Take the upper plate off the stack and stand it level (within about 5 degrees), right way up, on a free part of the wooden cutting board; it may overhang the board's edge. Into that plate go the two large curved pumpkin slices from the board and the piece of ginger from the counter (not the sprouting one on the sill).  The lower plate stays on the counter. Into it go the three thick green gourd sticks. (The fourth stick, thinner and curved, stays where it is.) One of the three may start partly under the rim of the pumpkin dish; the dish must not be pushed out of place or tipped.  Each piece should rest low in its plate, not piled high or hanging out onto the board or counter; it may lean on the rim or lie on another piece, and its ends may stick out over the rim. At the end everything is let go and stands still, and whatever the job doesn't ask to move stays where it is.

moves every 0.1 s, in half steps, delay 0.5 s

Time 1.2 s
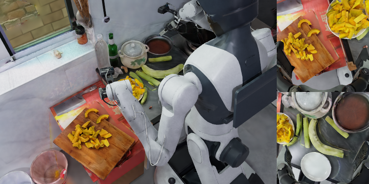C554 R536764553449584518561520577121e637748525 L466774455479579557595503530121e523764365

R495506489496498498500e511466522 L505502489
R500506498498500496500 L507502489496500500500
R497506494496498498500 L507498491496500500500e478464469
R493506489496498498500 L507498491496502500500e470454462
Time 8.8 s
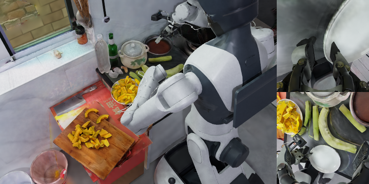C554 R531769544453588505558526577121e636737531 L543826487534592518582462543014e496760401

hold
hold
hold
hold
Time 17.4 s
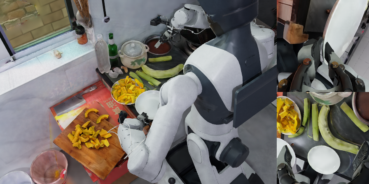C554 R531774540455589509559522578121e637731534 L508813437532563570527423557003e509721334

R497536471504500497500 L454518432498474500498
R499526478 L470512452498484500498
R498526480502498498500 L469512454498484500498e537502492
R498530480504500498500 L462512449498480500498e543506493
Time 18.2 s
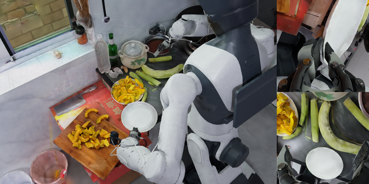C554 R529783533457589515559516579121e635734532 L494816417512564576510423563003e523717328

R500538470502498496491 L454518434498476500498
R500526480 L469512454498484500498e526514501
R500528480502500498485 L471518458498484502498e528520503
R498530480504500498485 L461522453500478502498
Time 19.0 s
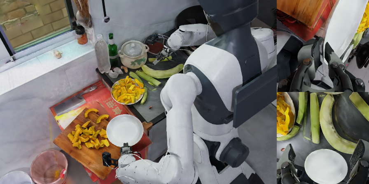C554 R528792527459589520560510579104e632741529 L480821397490564576492423564003e533719327

R499540472502500496490 L464546447498472500498
R500528484 L478530467498484500498
R502528484502498498486 L479534473500486500498
R500532484504498498486e496526479 L476548467500480500498
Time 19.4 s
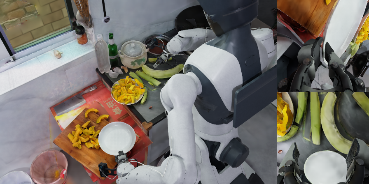C554 R528797524460589522560507580093e630744527 L474825389480564574484423562003e535723328

R503540476505498495491e493534473 L471560456498474500498e509554527
R503530478 L481538474500484500498e508538519
R499530478500500498486 L481540477500484500498
R498534482504500498486 L477550473500480502498
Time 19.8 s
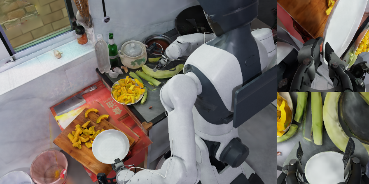C554 R527802520461589524560505580077e629749523 L468833381469564570474423559003e537729331

R501536476504498497491 L481554472500478500498
R502532480502498496489e495526473 L488548482500488500498
R500526484502498496490e498530469 L491540491
R502526482500500498493 L495536495
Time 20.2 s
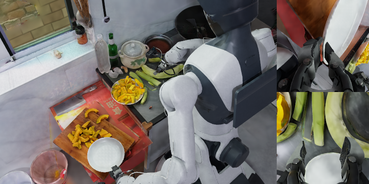C554 R527807517463589526560502580066e628753520 L464841374460565565467424555003e538737334

R500518486 L497526496
R499514492500498498495 L497520496
R501512494500498498495e500514484 L498518498
R501510494e503518478 L500516498
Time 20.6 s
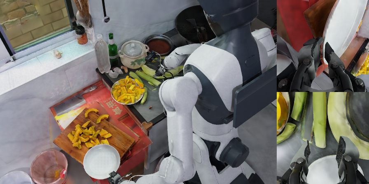C554 R527813515464588530561498579047e626757516 L461852370453564560461423551003e536745340

R501510490 L500516500
R499508490 L500516498
R499508494 L500516498
R498508496e502512484 L500512498
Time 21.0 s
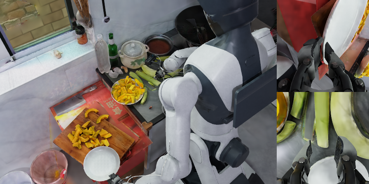C554 R527815513465588531561497579042e626760512 L460856369453564560461423551003e533749343

R498506496e502512484 L500508498
R499506490 L502506498
R499504494 L504504497
L504504497
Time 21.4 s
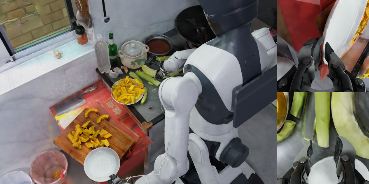C554 R527816512465589530561497579042e627763509 L460859369453564560461423551003e532751345

L504504497
L504504497
L504504497
L504504497
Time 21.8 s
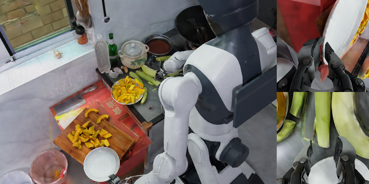C554 R527817512465589530561497579042e627764507 L459859370452563561462423550003e531752346

L504504497
L504504497
L504504497
L504502497
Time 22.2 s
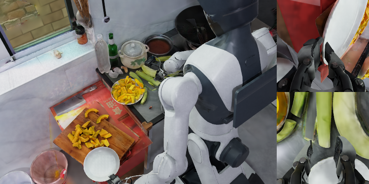C554 R527817512465589530560497580042e627764507 L459859370452563561462423551003e531752346

L502502496
L502502496
L502502498
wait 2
R497520506502500500500 L502502498500500500520
R493538509 L502502498500500500520
R495552505 L500500500500500500515
R496550503e499526456 L493494505
R498546500e502526454 L505478489
R501544492 L519462472
R501524494 L519446476494506503500
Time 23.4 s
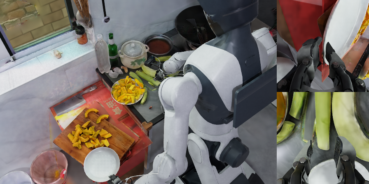C554 R526820513464588531560496580042e627765505 L461860369453565560461424552019e531752346

R500508498 L513436494489512507500
R498498498500500500460e500510480 L497430524485522510500
R498498498500500500460e501512476 L489436537480526512500
R499502494498500500467 L488454535487518508500
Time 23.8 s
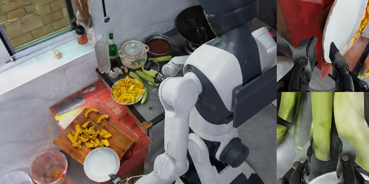C554 R525829514464588531560496580042e627768500 L462857367453564561462423552021e533748343

R498500496498500500467 L487468541487518508500
R500500498500500500467 L485472555481524510500
L484474550489520509500
R500486496e502508482 L484486552491518509500e492502501
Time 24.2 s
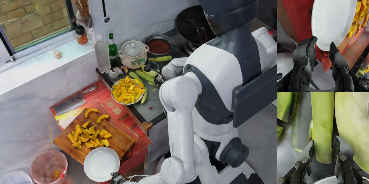C554 R526830514465588531560496580034e627770497 L463846368456568559470428562021e537739336

R501470494e502506486 L483496558485518508500e487510506
R497466494 L477490570489518511500
R503452494 L477492570489520511500
R513438495 L481500570485522510500
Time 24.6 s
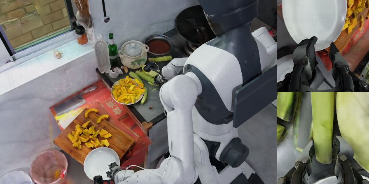C554 R525830514465588531560496580034e627770496 L460839379461572557486434574021e535732332

R510440497 L482498566487520508500
R529456493500492504490e536502502 L482498568487520508500
R550466488496486503490e562502502 L481500570485522508500
R554478490496490502490 L482496568489520509500
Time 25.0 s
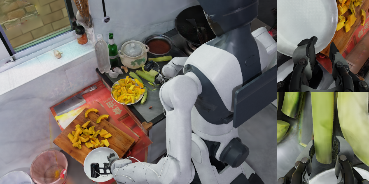C554 R526825511466589530560497580034e628771495 L457839388463577553499443582021e531733333

R558488491496488503490 L482498566489520509500e467522522
R566494486496484503490 L481502570485522510500e462526528
R563498492496488502490 L482496568489518509500
R561498491496488502490 L482498568489520509500
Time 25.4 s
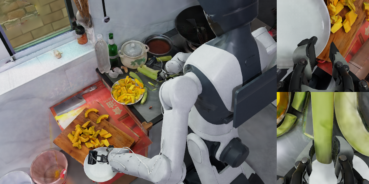C554 R532815509462589526556499583034e634770497 L453840401466581548514453587021e523736335

R568496488496484503490e585468516 L482506568485522508500
R564498490496486502490e576466517 L482502564487518508500
R565498494498488502490 L480504564487518508513
R568496488496486503490 L482510568485522510513
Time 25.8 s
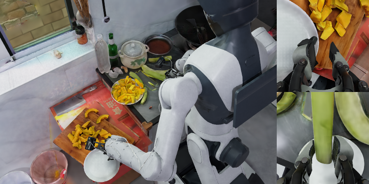C554 R542814506459589520548503587034e646769498 L450840412467583545527463589021e516739339

R564498490496486502490 L480504564487520508508
R563500492496486502490 L482506564487520508524
R568500488496484503490 L478512568485522510523
R563502492498488500490 L482508562487518508515
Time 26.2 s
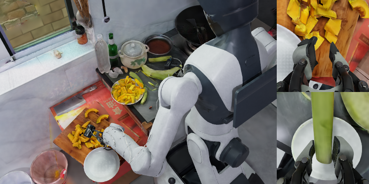C554 R555813502455589510538508592034e662763500 L447842425469586539542476588025e507743347

R549512494498490500490 L480510562487518508525
R537518494498490502490 L482516566485520508523
R532520498498492500490 L484512565487518506515e486526563
R522522501 L485508557489516507524
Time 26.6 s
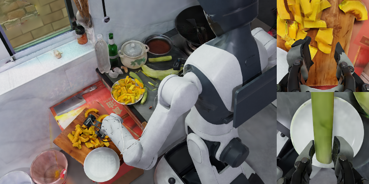C554 R567813498452588501527514595034e675754500 L444844437468589534556489582054e499747357

R510522503 L486510547491514507522
R506522503 L489508543493512505514
R504518500 L492508535494510503500
R502514498 L493506527494508503500
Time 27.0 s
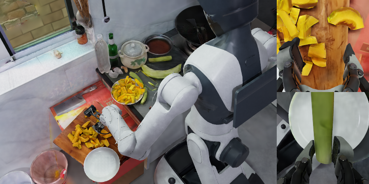C554 R574815496451587496521516597034e683747501 L441847447467590529565499576077e495751367

R502508500 L496502518496504502500
R500508500 L496502514498504502510
R500510502 L496502514498506502510
R498512502 L496502518498506502507
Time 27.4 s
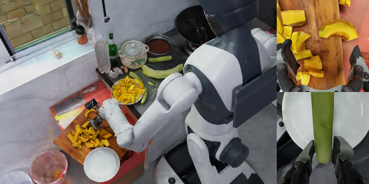C554 R577820496452588495520516597034e684746500 L438849456466591525572508569099e493754377

R498512502 L496502518498504502500
R498512500 L496504518496504502500
R498510502 L498504514
R500506500 L499500510
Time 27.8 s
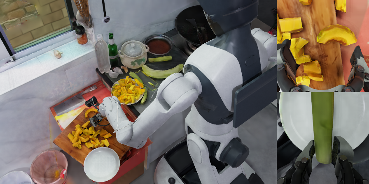C554 R577822496452588495520516597034e684746500 L438850459466591524574511566108e492755382

L500498504
hold
hold
L507514507
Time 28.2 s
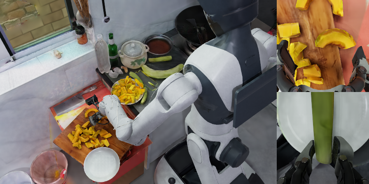C554 R577824496452587495520516597034e684747500 L437851462465591523576513564109e492755385

L515528510500498500500
L515524506
L509520505
L503520504500498502500
L507522505
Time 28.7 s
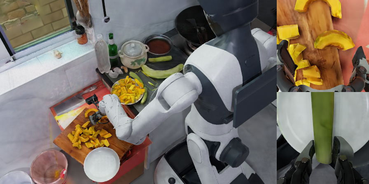C554 R577824496452587495520516597034e684747499 L437851462465591523576513564109e492756386

L506516503
L502512502
L504514502
L504514502
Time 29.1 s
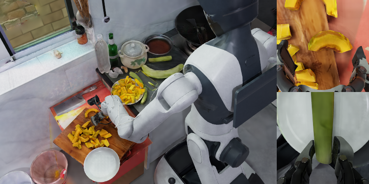C554 R577824496452587495520516597034e684747499 L439856463465591522575513564109e494758389

L504514502
L502512502
L502506502500498500470
L500502500500498500470
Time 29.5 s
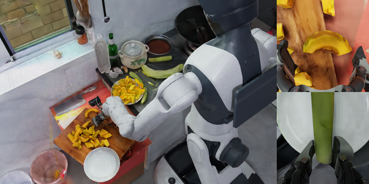C554 R577824496452587495520516597034e684747499 L440859464464591522575514565109e495759391

L498500500500500500479
L498500500500500500485
L498500500500500500485
L500500500500498500485
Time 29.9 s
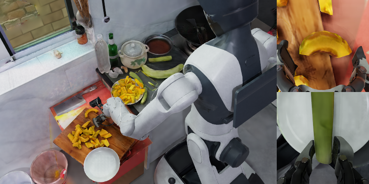C554 R577824496452587495520516597034e684747499 L441862464464591522575514565100e496760393

L500500500
hold
hold
hold
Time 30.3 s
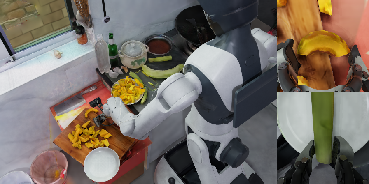C554 R577824496452587495520516597034e684747499 L441862464464591522575514565094e496760393

R500500500500500500514 L495482495
R500500500500500500509 L487466490
R500500500500500500507 L480446479
L479438471
L485454476
R500476500 L497458461502504500490
R500450500 L507456438502508496490
